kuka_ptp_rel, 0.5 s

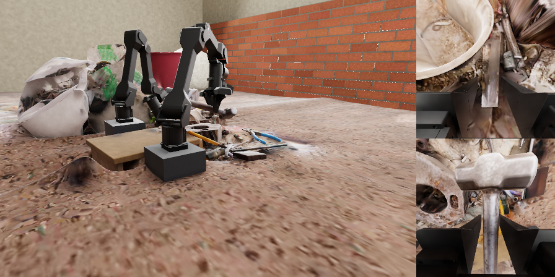R joints 36 124 101 -79 1 45, 298 -29 286, -16 -14 -98, -14 -98 17, 27. L joints 30 109 25 10 20 57, 250 314 134, 39 -17 -90, -49 -87 -5, 42. Camera -360 -952 480, 54 80 -27, 83 -56 0

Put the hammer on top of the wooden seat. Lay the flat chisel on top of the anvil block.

R: PTP_REL {A1 0.14, A2 -0.10, A3 0.30, A4 -0.40, A5 0.12, A6 0.07}
R: GRIP(0.0)
L: PTP_REL {A1 -0.43, A2 1.36, A3 0.10, A4 1.41, A5 -0.12, A6 -0.46}
L: GRIP(42.2)
